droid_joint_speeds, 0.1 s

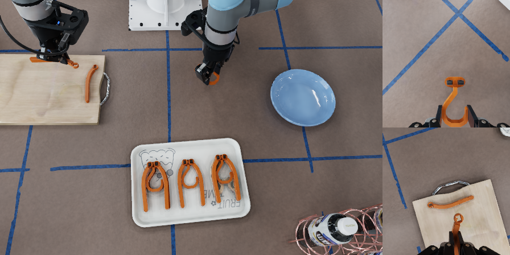R joints 30 -80 123 -91 109 -4, 326 -284 127, 0 0 -100, 94 -34 0, 10. L joints -24 -123 -103 -89 -106 64, 351 123 66, 0 0 -100, -68 73 0, 45. Camera 857 -12 814, -41 8 -91, 7 100 6

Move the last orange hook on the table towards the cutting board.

[0.00, 0.00, 0.00, 0.00, 0.00, 0.00, 1.00, -0.08, -0.59, 0.75, -0.14, -0.06, 1.50, 0.95]
